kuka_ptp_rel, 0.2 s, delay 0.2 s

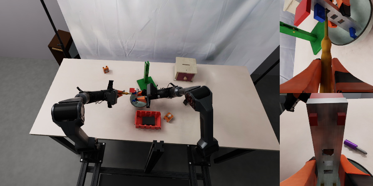R joints 25 127 -64 -79 -61 34, 323 58 99, 2 94 -34, 100 -2 0, 28. L joints 6 93 -34 92 -50 12, 324 167 137, 47 -70 -54, -71 6 -70, 15. Camera -193 48 943, 54 0 -84, 2 -100 2

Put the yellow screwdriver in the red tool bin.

R: PTP_REL {A1 0.04, A2 -0.06, A3 -0.01, A4 0.00, A5 0.02, A6 0.05}
R: GRIP(0.0)
L: PTP_REL {A1 0.06, A2 -0.04, A3 0.04, A4 0.07, A5 -0.07, A6 0.01}
L: GRIP(0.0)
